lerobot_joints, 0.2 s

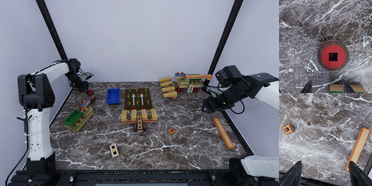R joints 19 65 65 -67 1 0, 241 -327 200, 39 11 -91, 28 -96 0, 63. L joints -2 128 117 -64 4 19, 495 390 105, 26 -7 -96, -33 -95 -2, 43. Camera -179 3 660, 76 1 -65, 0 -100 -1
{"right_j1.pos": 19.2, "right_j2.pos": 64.5, "right_j3.pos": 64.9, "right_j4.pos": -66.5, "right_j5.pos": 0.7, "right_j6.pos": 0.1, "right_grip.pos": 67, "left_j1.pos": -1.6, "left_j2.pos": 128.4, "left_j3.pos": 117.3, "left_j4.pos": -64.3, "left_j5.pos": 3.8, "left_j6.pos": 19.5, "left_grip.pos": 46}

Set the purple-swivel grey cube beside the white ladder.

{"right_j1.pos": 19.2, "right_j2.pos": 64.5, "right_j3.pos": 64.9, "right_j4.pos": -66.5, "right_j5.pos": 0.7, "right_j6.pos": 0.1, "right_grip.pos": 68, "left_j1.pos": -2.0, "left_j2.pos": 126.6, "left_j3.pos": 116.3, "left_j4.pos": -61.0, "left_j5.pos": 6.5, "left_j6.pos": 20.0, "left_grip.pos": 46}
